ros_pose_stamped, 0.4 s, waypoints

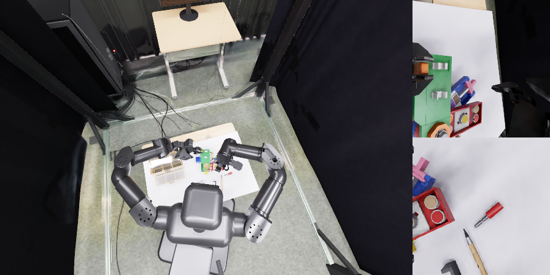R 353 -107 117, -1 5 -100, -94 35 2, 105. L 435 47 129, 8 -84 -54, -100 -9 0, 16. Camera 66 -6 1294, 38 2 -92, 8 -100 2
right_pose: {position: {x: 0.3532, y: -0.1067, z: 0.1168}, orientation: {x: -0.572, y: 0.820, z: 0.021, w: 0.009}}
right_gripper: {position: 0.1046}
left_pose: {position: {x: 0.4354, y: 0.0466, z: 0.1287}, orientation: {x: 0.648, y: -0.591, z: 0.355, w: 0.323}}
left_gripper: {position: 0.0158}

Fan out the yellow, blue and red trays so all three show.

right_pose: {position: {x: 0.3733, y: -0.1048, z: 0.1169}, orientation: {x: -0.446, y: 0.894, z: 0.029, w: 0.021}}
right_gripper: {position: 0.1045}
left_pose: {position: {x: 0.4356, y: 0.0467, z: 0.1287}, orientation: {x: 0.649, y: -0.591, z: 0.355, w: 0.323}}
left_gripper: {position: 0.0000}
